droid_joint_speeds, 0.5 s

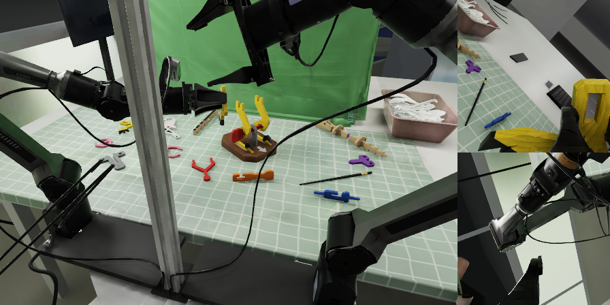R joints 88 51 -78 -4 58 104, 25 -47 424, 5 89 -45, -24 -43 -87, 80. L joints -55 61 -30 19 -26 -58, 180 -12 287, 45 -89 -3, -68 -36 64, 26. Camera -390 -207 531, 81 25 -54, 29 -96 0

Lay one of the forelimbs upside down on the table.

[-0.03, 0.00, 0.00, 0.03, 0.00, -0.03, 0.20, -0.14, -0.11, 0.06, 0.12, -0.32, -0.02, 1.00]
